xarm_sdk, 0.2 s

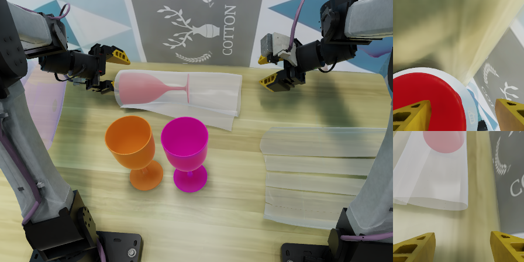R 411 -113 86, 19 78 -59, 94 3 34, 48. L 420 238 59, 36 -72 -60, 87 3 49, 56. Camera -84 -5 568, 55 7 -83, 7 -100 -4
right.set_servo_cartesian([410.9, -112.5, 86.4, 150.4, -46.8, 114.4])
right.set_gripper_position(435)
left.set_servo_cartesian([419.9, 237.6, 59.0, 140.6, 39.5, 64.4])
left.set_gripper_position(505)

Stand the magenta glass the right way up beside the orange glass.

right.set_servo_cartesian([412.9, -115.9, 86.0, 151.0, -47.3, 113.6])
left.set_servo_cartesian([420.1, 237.7, 59.0, 140.6, 39.5, 64.3])
left.set_gripper_position(504)
